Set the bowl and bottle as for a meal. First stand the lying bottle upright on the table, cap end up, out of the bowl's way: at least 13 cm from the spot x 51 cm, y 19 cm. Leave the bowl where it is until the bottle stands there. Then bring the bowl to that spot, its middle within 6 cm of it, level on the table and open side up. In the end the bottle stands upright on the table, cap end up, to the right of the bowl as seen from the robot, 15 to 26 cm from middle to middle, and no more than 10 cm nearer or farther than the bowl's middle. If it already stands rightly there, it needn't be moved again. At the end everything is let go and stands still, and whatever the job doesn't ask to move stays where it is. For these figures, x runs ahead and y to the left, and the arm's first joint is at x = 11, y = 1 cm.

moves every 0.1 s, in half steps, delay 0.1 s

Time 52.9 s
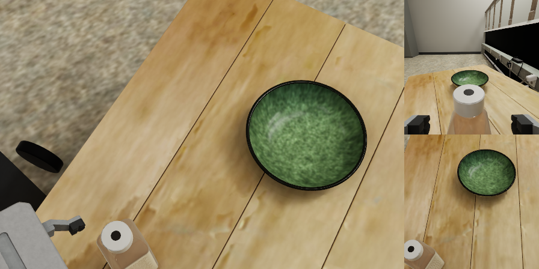C566 R470643279575539553558500418077e391531314

R531438543486502531500
R536454547483502534500
R536476547483502534500
R539482546483504534500
R539490546482504533500
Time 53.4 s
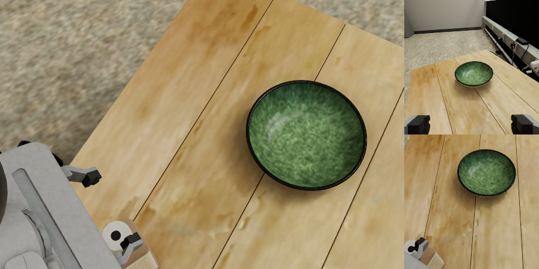C566 R479633292560567544555505417077e381528333

R539494546480504534500
R540500543480506534495
R540502543480506532495
R541508545480506532491
R543510544480506532491
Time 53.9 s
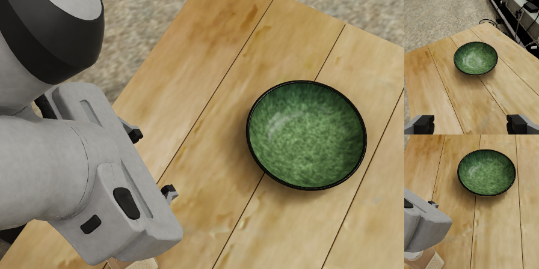C566 R489634304539588528550505413062e383529338

R545514545477508531495
R545516545476508529491
R544520546475508527491
R545522545477510526491
R535514528483506517500
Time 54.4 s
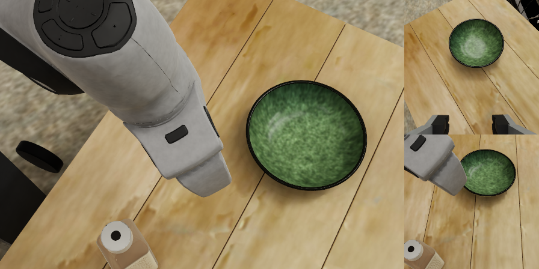C566 R499638316519598508543500410048e391529336

R533516529484506512500
R536520534480508514500
R539524546480506514500
R544524541482508509500
R542526533479508508500
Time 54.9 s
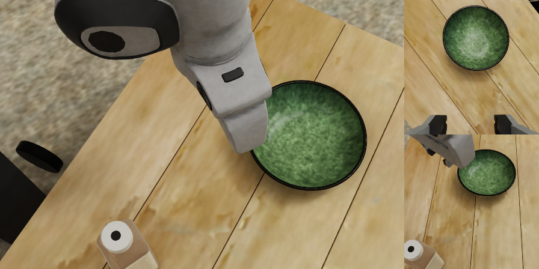C566 R508644326507599490538488408044e404532325

R546530551477508507500
R531516532486506504500
R530516521487504500500
R533524529484504499500
R545540554479506499500
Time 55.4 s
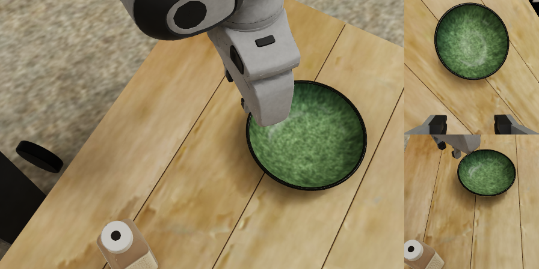C566 R515650335504597477534477409044e416537318

R532524531487506500500
R531520519487504495500
R533526529486504493500
R542544551483504492500
R531528532489504496500
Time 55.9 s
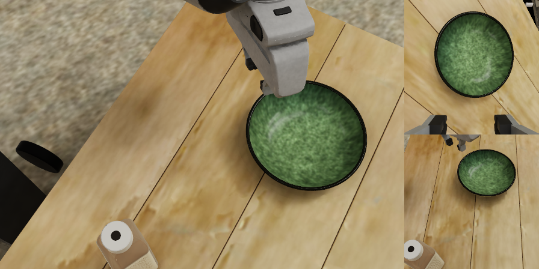C566 R523659346506593464530464412044e430546319

R531520519490502494500
R532526527489502490500
R536544543487502491500
R528534531489502494500
R526518514494502496500
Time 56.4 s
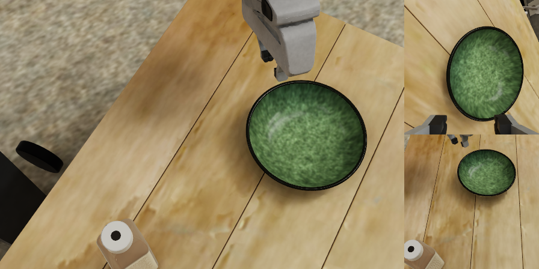C566 R531667354510589455526454415044e440555324

R519514513
R516522519498500496500
R513518514
R513512509496502497500
R511508508
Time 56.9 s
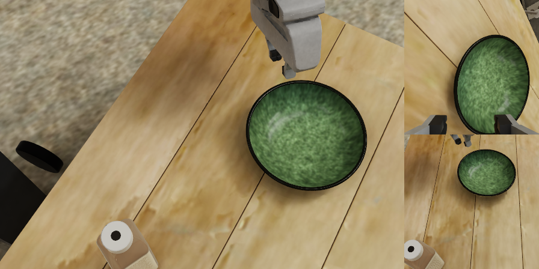C566 R534671357512588453524452416044e445560327

R511510510
R509510509
R510510506499500498500
R510506506
R506502504
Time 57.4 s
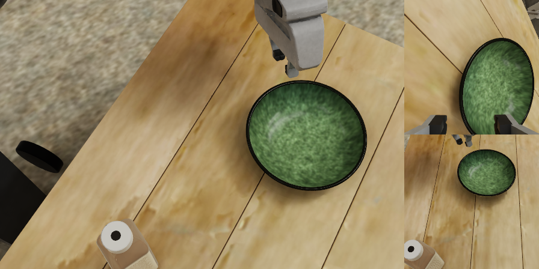C566 R536674359512587453524451416044e446562328

hold
hold
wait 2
R507526497
R510546493
R512556492
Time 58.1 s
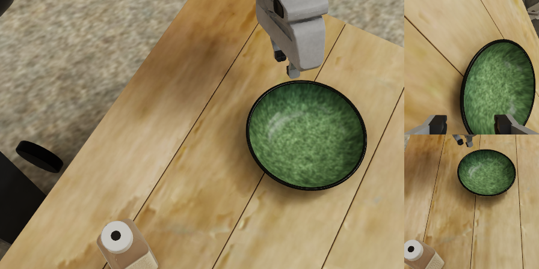C566 R537680358512587453524451416044e448565328

R509528496
R507514497
R504518494
R503528492
R506522493
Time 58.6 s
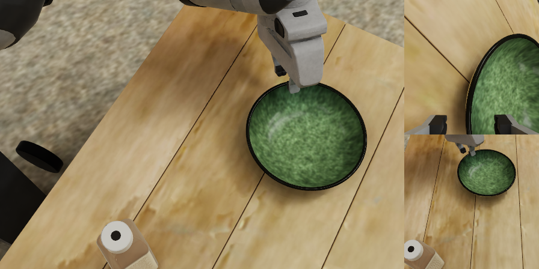C566 R538686356512587453524451416044e451569328

R505512496
R503512496
R503516496
R505516496
R505512497
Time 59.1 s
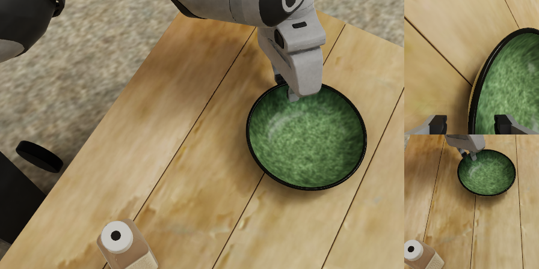C566 R538689355512587453524451416044e452571328

R502506499499500498460
R501502502499500498460
R501500502500500500470
R500500500500500500491
R502500499500500500492
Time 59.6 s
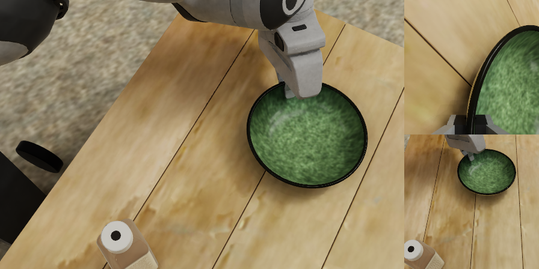C566 R538690355513587452523451416007e452572328

R502500499500500500492
R502500499500500500492
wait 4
R487476500
R475450498
R450444497
R434456496
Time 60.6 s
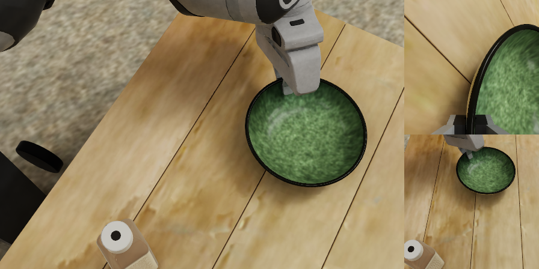C566 R535682354513587452523451416008e449567328

R425476495
R456486496
R455486494
R443492496
R418492494
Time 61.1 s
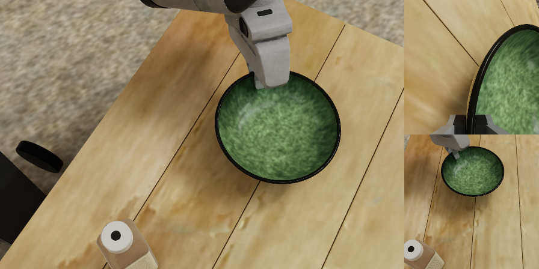C566 R520680354512587453523451416008e442556327

R449486495
R456494496
R445502495
R420504494
R449494495
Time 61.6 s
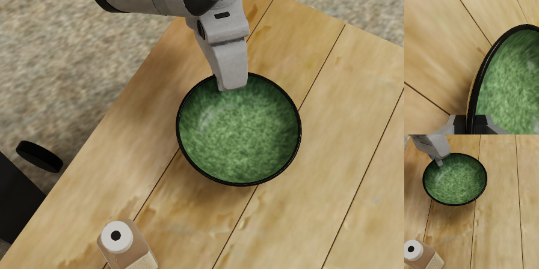C566 R503679353512587453523451416008e434549328

R458498495
R449508495
R430512493
R449504495
R470504497
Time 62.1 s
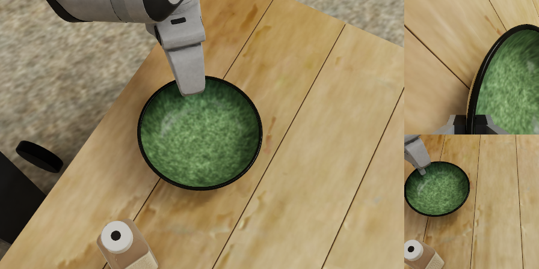C566 R491681352512587453523451416008e430545329

R472510498
R471512498
R477508498
R485504496
R483504497
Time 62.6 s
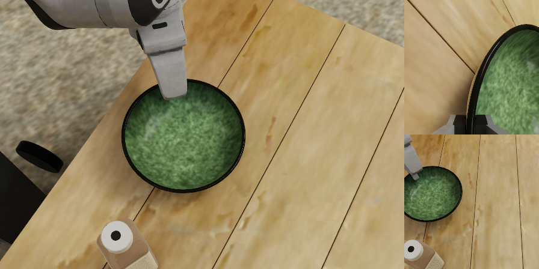C566 R486684352512587453523451416008e429544329

R483504497
R486504498
R486502498
R488502499
R493498499
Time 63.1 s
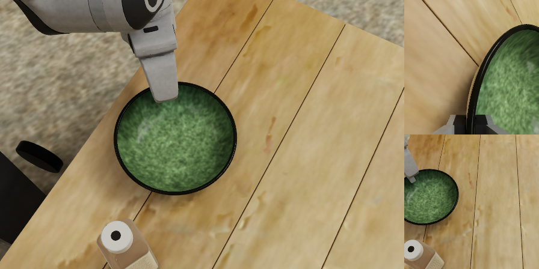C566 R482686352512587453523451416008e429544329

R498496496
R498496496
hold
hold
hold
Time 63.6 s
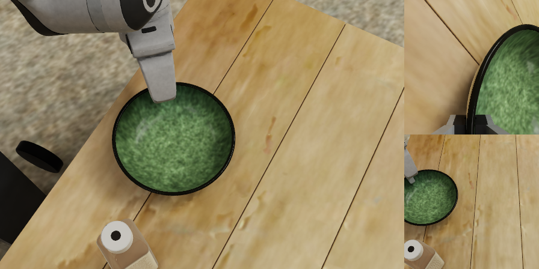C566 R482686351512587452523451416008e429544329

hold
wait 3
R500506500
R500512500
R500516500
R504516498
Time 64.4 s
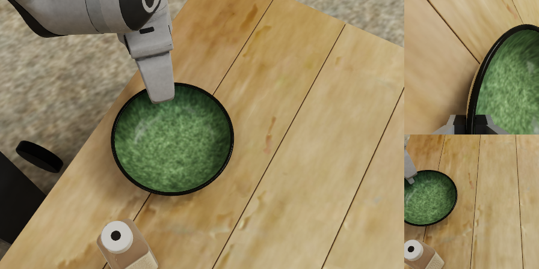C566 R482688351513587452523451416008e430545329

R504514500
R503514501
R501510502
R502504499
hold
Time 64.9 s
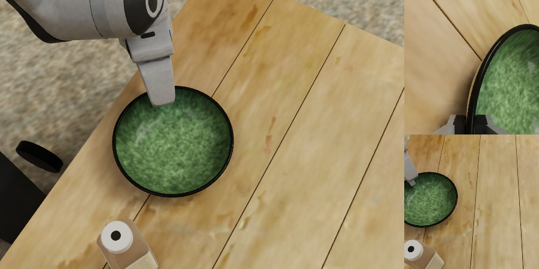C566 R482689351513587452523451416007e432546329

hold
hold
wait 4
R501502502500500500537
R501502502500500500537
R500502500500500500532
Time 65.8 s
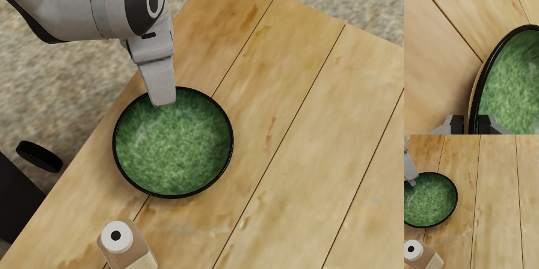C566 R482690351513587452523451416040e432547329

R497502499500500500510
hold
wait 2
R498478510
R494456520
R490424527
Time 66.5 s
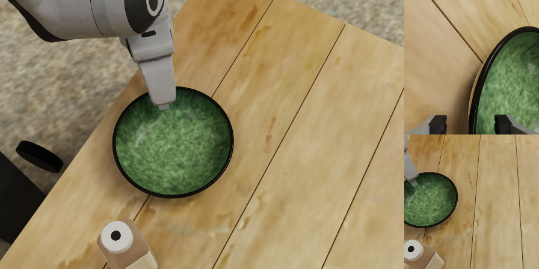C566 R482686353513587453523451416045e428544330

R490410525
R491404518501500502533
R491406513501500502533
R492422506499500503520
R494438505
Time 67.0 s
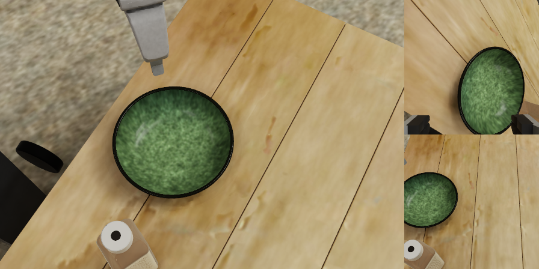C566 R481661358514587452523450417079e409533335

R496472502
R497492499
R497504499
hold
hold
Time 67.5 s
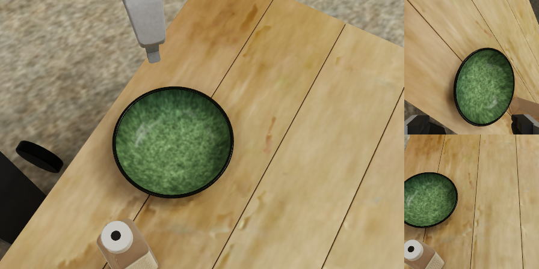C566 R480659358513587452524450417077e403532337

hold
hold
hold
hold
hold
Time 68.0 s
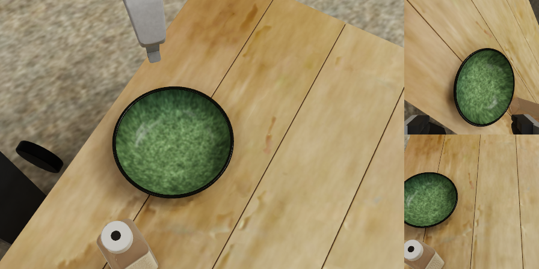C566 R480659359513587452524450416077e403532337

hold
hold
hold
hold
hold
